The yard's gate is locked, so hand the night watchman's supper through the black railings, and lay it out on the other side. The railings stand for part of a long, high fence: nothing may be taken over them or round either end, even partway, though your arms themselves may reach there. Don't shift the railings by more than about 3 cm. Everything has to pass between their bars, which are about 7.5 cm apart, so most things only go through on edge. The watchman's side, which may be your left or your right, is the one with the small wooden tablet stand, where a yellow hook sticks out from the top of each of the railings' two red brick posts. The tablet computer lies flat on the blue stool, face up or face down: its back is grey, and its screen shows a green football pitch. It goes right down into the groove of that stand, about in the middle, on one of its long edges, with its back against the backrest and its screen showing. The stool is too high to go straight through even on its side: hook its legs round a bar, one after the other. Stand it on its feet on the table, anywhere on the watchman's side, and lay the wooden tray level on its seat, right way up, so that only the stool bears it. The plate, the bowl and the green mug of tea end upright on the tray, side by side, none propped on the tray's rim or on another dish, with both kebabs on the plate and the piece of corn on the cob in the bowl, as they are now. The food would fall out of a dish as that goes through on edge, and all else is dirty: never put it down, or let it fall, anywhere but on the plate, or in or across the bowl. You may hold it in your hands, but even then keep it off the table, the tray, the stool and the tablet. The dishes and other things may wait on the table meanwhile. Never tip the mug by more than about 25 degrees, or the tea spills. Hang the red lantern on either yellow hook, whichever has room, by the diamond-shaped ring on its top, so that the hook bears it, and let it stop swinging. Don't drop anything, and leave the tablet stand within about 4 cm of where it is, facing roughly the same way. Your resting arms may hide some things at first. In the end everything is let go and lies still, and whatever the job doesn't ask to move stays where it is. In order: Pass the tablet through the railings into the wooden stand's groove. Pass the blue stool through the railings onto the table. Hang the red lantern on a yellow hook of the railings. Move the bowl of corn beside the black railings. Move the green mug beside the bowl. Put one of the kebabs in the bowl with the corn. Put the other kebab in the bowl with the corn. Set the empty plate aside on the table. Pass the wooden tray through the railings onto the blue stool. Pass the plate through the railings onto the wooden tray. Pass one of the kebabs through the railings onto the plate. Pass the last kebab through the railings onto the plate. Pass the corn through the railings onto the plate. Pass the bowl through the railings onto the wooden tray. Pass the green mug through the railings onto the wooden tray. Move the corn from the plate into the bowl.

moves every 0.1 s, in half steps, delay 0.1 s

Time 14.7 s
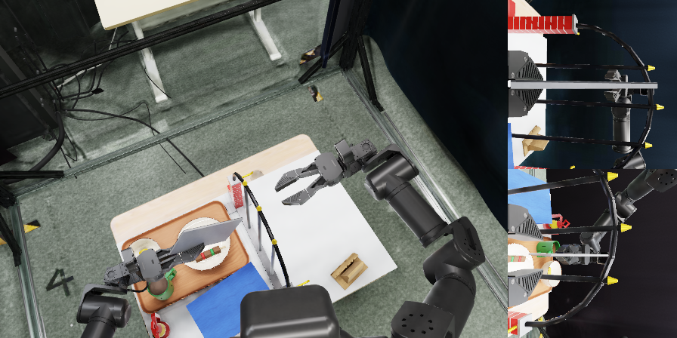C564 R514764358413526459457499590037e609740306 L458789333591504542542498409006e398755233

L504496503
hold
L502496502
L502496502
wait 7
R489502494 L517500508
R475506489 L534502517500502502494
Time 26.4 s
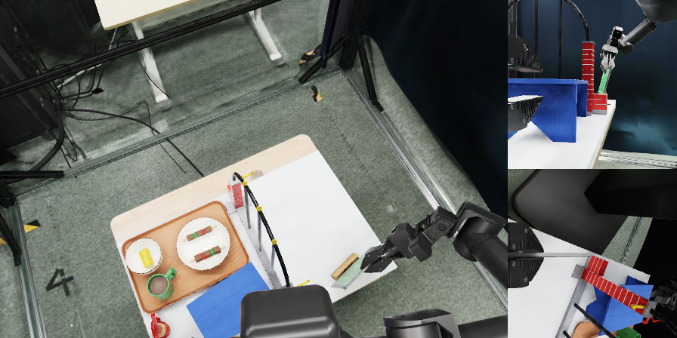C564 R575803316437569466434476571006e639721276 L454815269583501556499600499031e410744193

R494522503 L539496525
R494522503 L535496525
R492522503498500502495 L531496522
R492522501 L518496514502500498469
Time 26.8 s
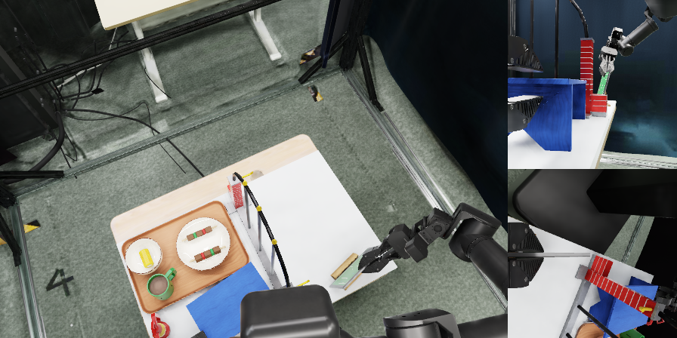C564 R575808317437569466434476571006e638725277 L460815273583501556499600499031e412746193

R492522501 L509496507502500498469
R496514501500500500531 L501498504500500498477
R498504502500500500531 L502502502500500500494
R500502502498500500526 L500502502500500502494
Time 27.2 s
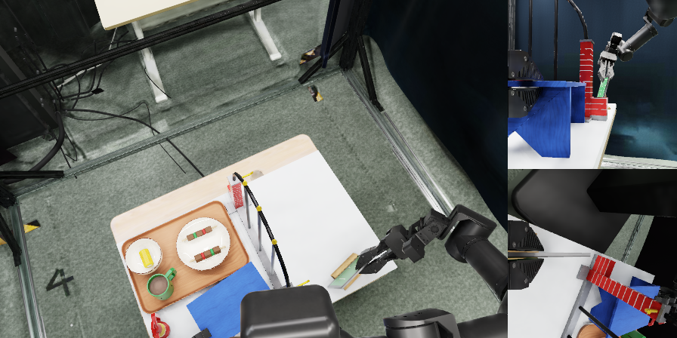C564 R574810317436569465435475571017e636728277 L462814274583500556501600500007e413747194

R500502500498500500511 L500502500500500502494
R509492505 L500486500498498500493
R521480511 L498468502
R538466521 L487456508498494486493
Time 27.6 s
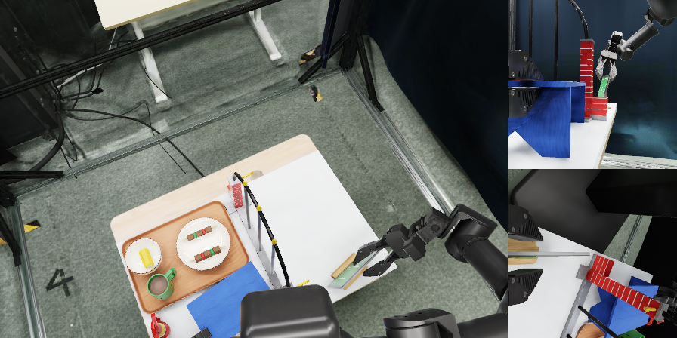C564 R575809318436568465435476572035e636728277 L462813274583501556500600498007e413746193

R545458524 L476452517497488473493
R542454530 L468460526494484469493
R536454533498504500500 L466464532494482467493
R497466538496508503500 L465462536492482469493
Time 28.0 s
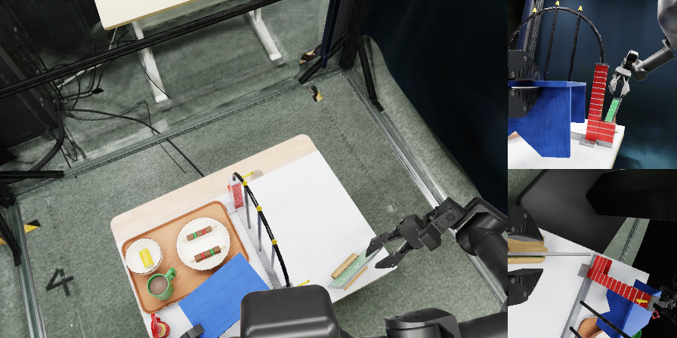C564 R582800322436568464435476572035e637725278 L457805277576489564518598495007e412746193

R464478542493510505500 L469460538490482468493
R439484536491508509500 L470456541486482470493
R435486534491508509500 L472456543484482470493
R433486532491510509500 L474456541484484472493
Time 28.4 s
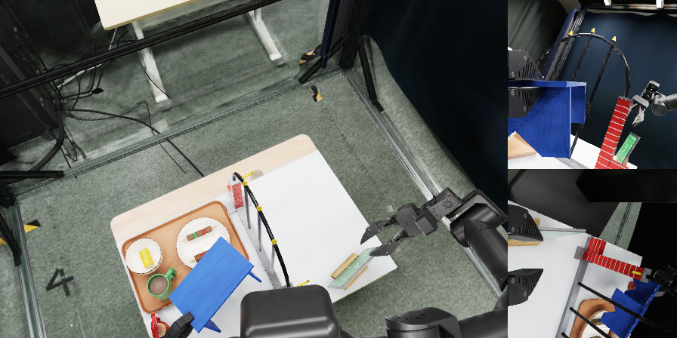C564 R576795330431563465441478577035e635727281 L451797285564481574540591489007e412748195

R433486532491510509500 L478456542482486471493
R434486528491510509500 L480458542480488471494
R434484528489510509500 L487464539478492471494
R436484528489512511500 L491466537478494471494
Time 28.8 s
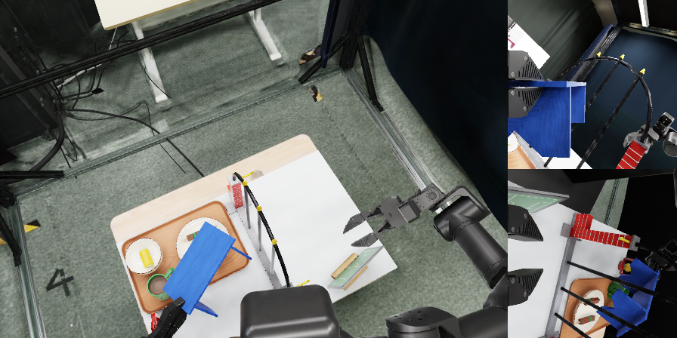C564 R563792337425557467448480583035e633730283 L446789294552481583559579482007e411746195

R434482530489514511500 L495468536478496471494
R436484526487514510500 L497474536476498471494
R438480526486514512500 L499478536476498471494
R444482525486516512500 L502482534476500471494
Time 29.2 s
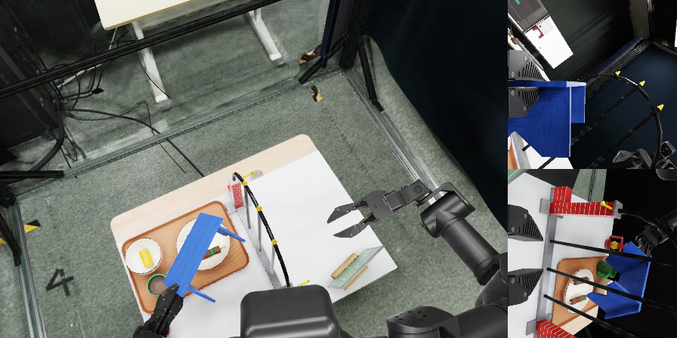C564 R551788343417548471459483590035e631733285 L443784302544486589574561472007e404741197

R449482524486516512500 L504484535478502471493
R453484520487514510500 L504490535478502471494
R455484520487514510500 L504494535478502469494
R461484519487514510500 L506500531480504469494
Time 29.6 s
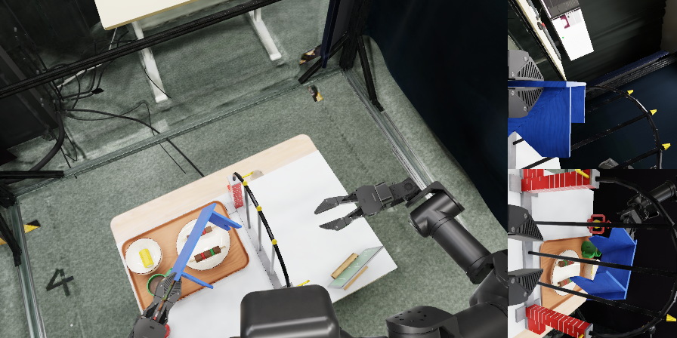C564 R541785348411539478471489595035e629735286 L442783310541494591585538464007e396736203

R468486516489512511500 L506500529484504472493
R479494507493508507500 L506498519490504483494
R481498504493506505500 L506498517492502485493
R481496506491506505500 L504500519492502483493
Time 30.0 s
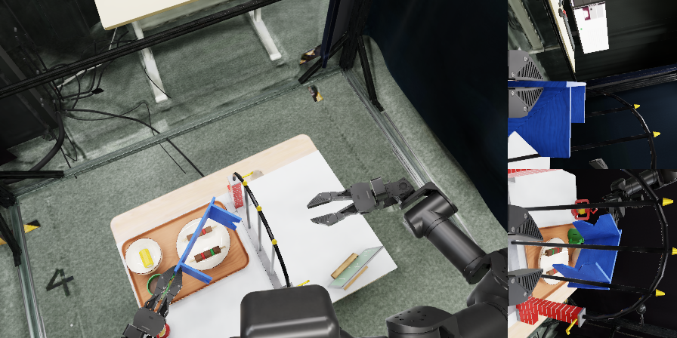C564 R536782351407532483480493598035e628736286 L442785315542498591589519459007e392735210

R483496506493506505500 L506498517494502485493
R483498504496506503500 L504498513496502487493
R483500504494506503500 L506498513496500487493
R486498502494504503500 L507498511496500487493
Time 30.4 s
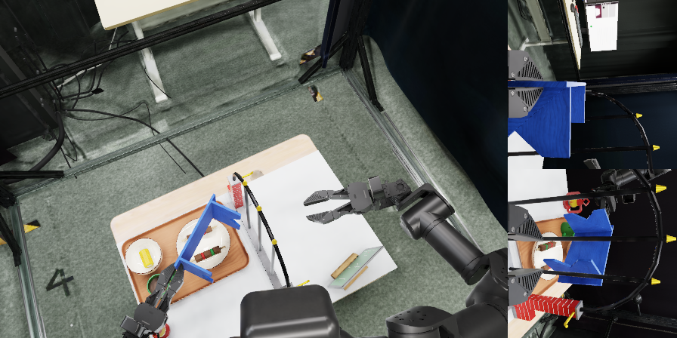C564 R533781353405528486485497599035e628737286 L443787317543500590590507457007e391736212

R486502500496502503500 L507496509497500490493
R484504498496502503500 L511494506497500492493
R488504498 L507492505
R494504497 L504490503
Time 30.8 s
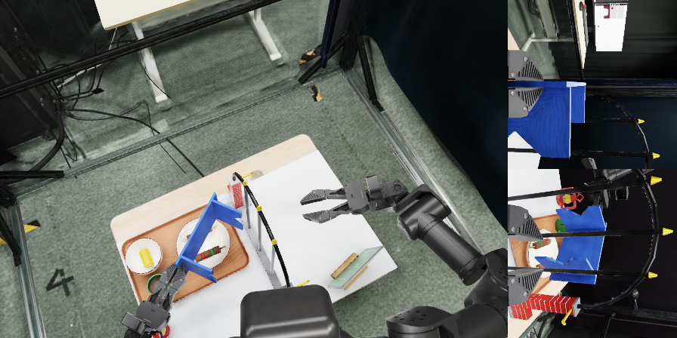C564 R531780354404526488487499599035e627738286 L444788318543501590590500457007e391737213

R496504497 L502490502
R496504497 L502490502
R498504498 L501490504
R498504498 L499490504
R498504498 L500490502
R498504498 L502490502
R498504498 L502490502
R498502498 L502490502
L499490504
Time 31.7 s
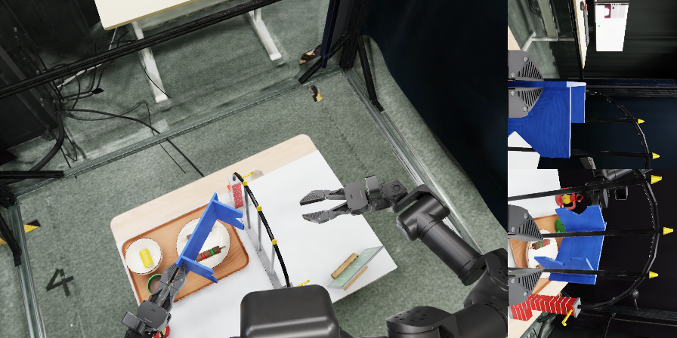C564 R530781354404526488487499599035e627738286 L444788318543501590590500457007e391737213

L499490504
L499490504
L500492502
L500492502
L500492502
L500492502
L499492504
L500494502
L500494502
L500494502
L500494502
L500494502
L500496502
hold
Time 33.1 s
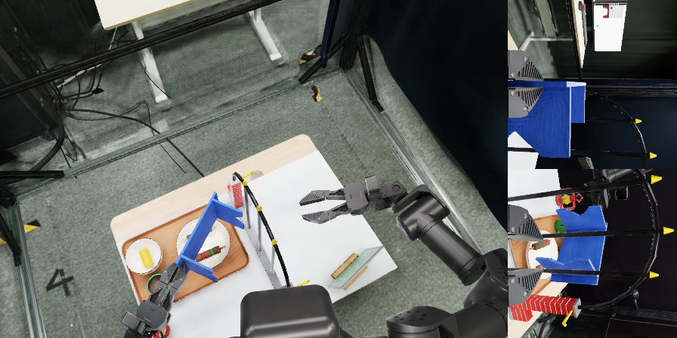C564 R530781354404526488487500599035e627738286 L444787318543500590590500457007e392737212

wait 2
L515496492502498498493
R500502500 L531496482502496498493
L548500470500492498493
L559504465498490500493
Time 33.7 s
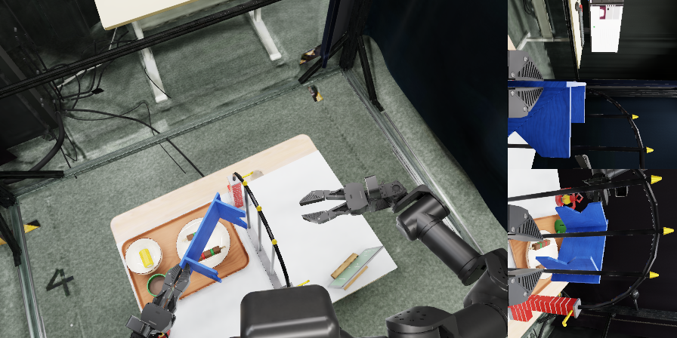C564 R530781353404526487487500599035e627738286 L449786316541499591591500459007e394739210

L563500464498490498493
L561500466498488498493
L563502466498486498493
L563502466498486498493
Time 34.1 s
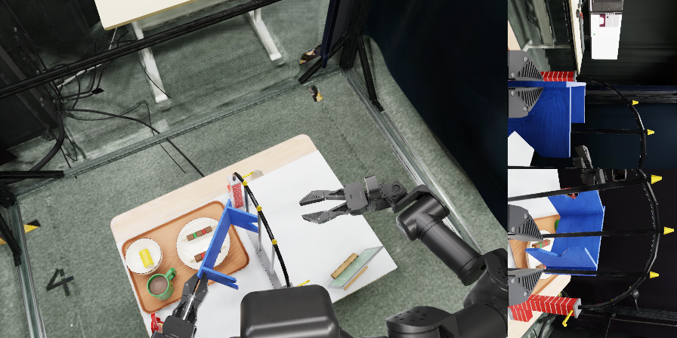C564 R530781354404526488487500599035e627738286 L461786309533499594594500467007e402742201

L563502468498484498493
L564502470498484498494
L562500474498486498493
L557500477498488500493
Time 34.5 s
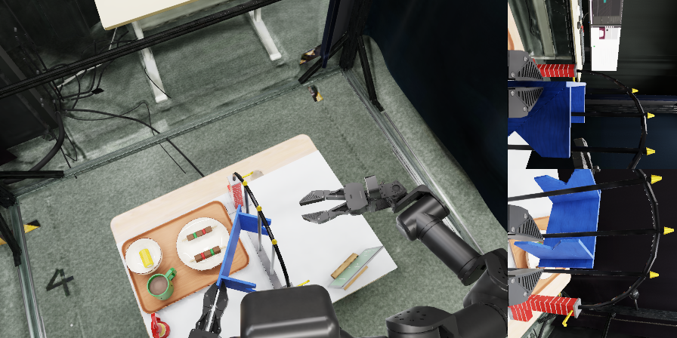C564 R530781354404526488487500599035e627738286 L474786303523498597597500477007e414746192

L536500491498500500493
L518498500498512498494
L494496517500522500493
L482494526502528500493
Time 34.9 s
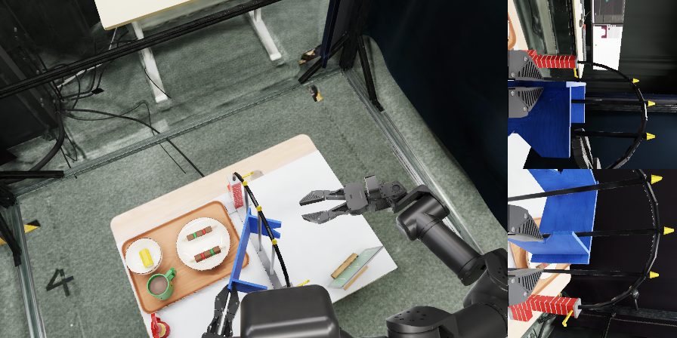C564 R530781354404526488487500599035e627738286 L480786302526499597597498474007e417747191

L471492535504532503493
L469494536502534502494
L467496538502532502493
L469496538502532502493
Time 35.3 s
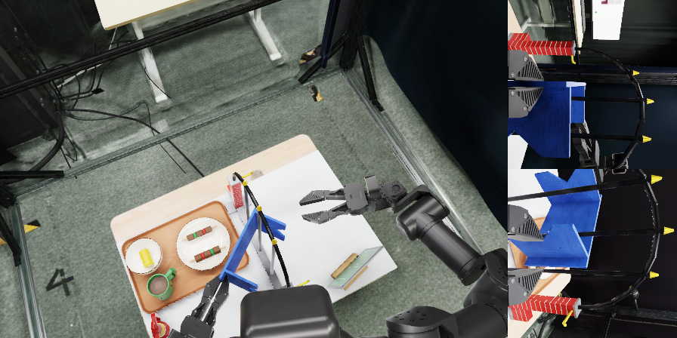C564 R530781354404526488487500599035e627738286 L474785309547499588588498453007e402744202

L472500543502532502493
L474498547501532504493
L478498547502532502493
L480500546502532502493
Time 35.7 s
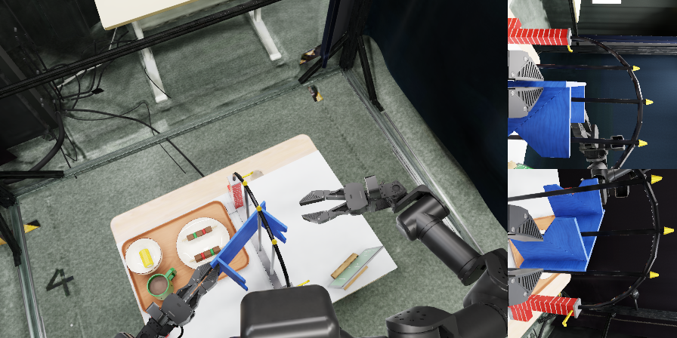C564 R530781354404526488487500599035e627738286 L469784318566498575575498434007e393743216

L482502548502532502493
L483500552502532502493
L487498555502530502494
L493498556500530502493
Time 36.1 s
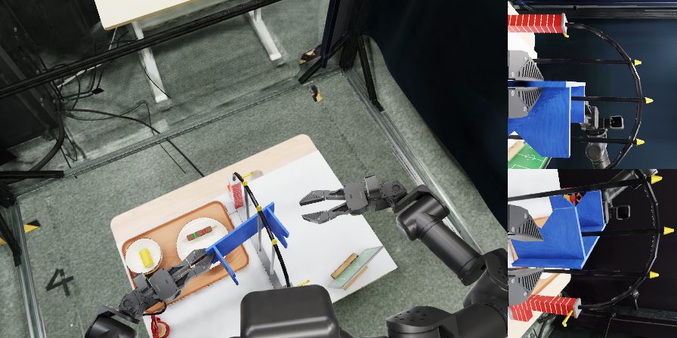C564 R530781354404526488487500599035e627738286 L466784326582498557557499418007e392746228

L497498554500530502494
L497496556502528500493
L503496557502528500493
L509496556500530500493
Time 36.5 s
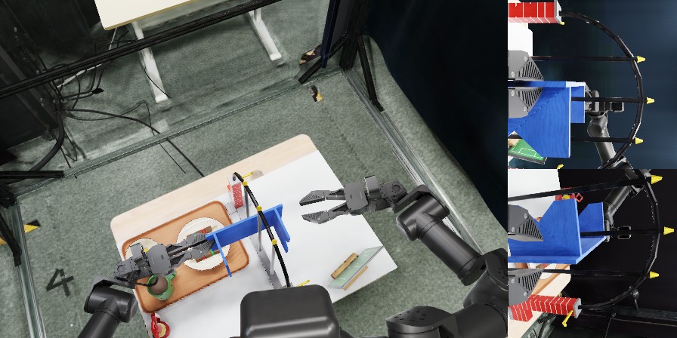C564 R530781354404526488487500599035e627738286 L466784335593499536536499407007e396753241

L513496552500528500493
L516496550500526500494
L511498540500522500494
L508498531500514500493
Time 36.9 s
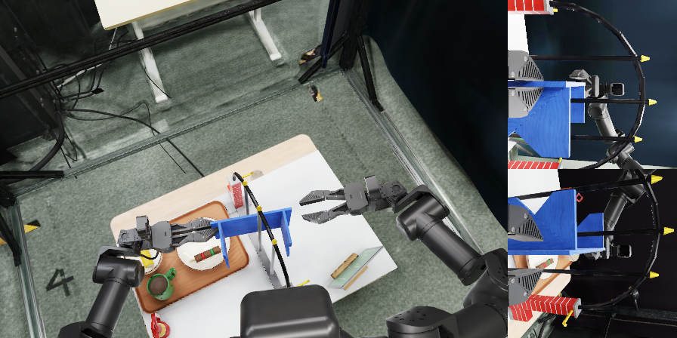C564 R530781354404526488487500599035e627738286 L470783344599498516516500401007e403759256

R486502498 L504502519498506500493
R474506497 L501502508
R478504495
R482502498
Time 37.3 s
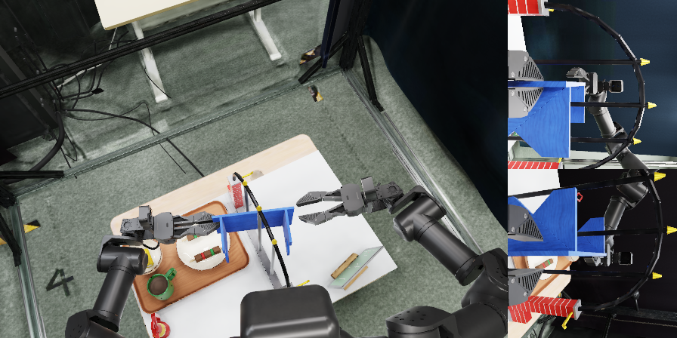C564 R527782353404526487487500599035e626739286 L470783347599498511511500401007e407760263

R482502500
R480502499
R482502500
R484502500
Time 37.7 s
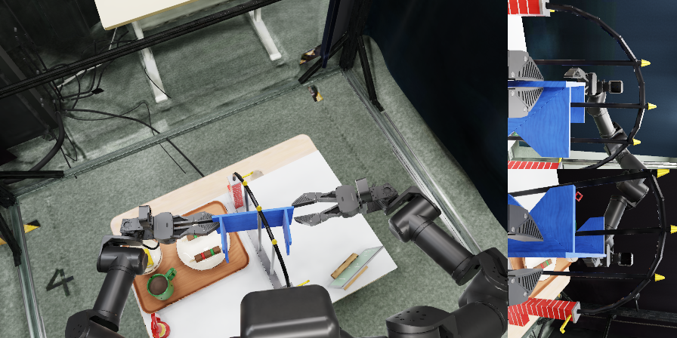C564 R524783353404526487487500599035e625740287 L470783347599498511511499401007e407760263

R486502498
R486502500
R484502500
R490498501502500498465
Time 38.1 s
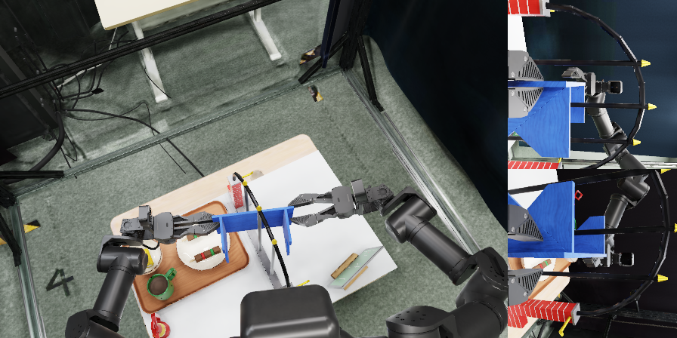C564 R521784352404526487487500599035e624741287 L470783347599498511511499401007e407760263

R496498501502500498465
R500498502500502500473
R502498502500502500491
R502498500500500500494
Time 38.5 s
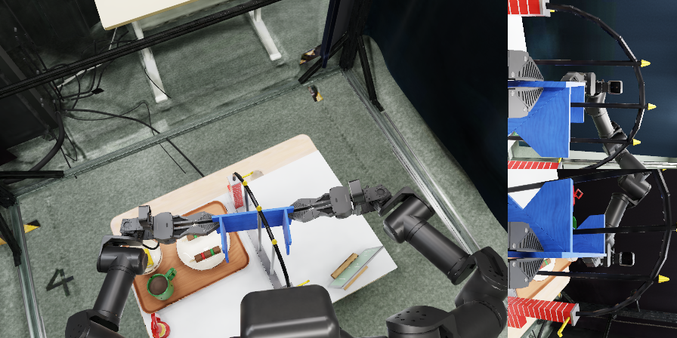C564 R520784352404526488487499599007e624741287 L470783347599498511511499401007e407760263

R502498500500500500494
R500498502500500500494
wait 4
R500498500 L500500500500500500522
L498500498500500502522
L498500498500500502520
